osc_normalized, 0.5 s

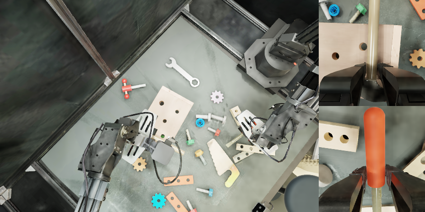R -91 -177 60, -4 -16 -99, -98 20 1, 19. L 147 63 145, -29 -22 -93, -27 95 -14, 15. Camera 115 62 807, 12 -13 -98, -74 -67 0

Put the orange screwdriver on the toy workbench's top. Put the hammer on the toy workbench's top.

[0.000, 0.000, 0.000, 0.000, 0.000, 0.000, 1.00, -0.003, 0.003, 0.012, -0.007, 0.002, 0.001, -0.28]
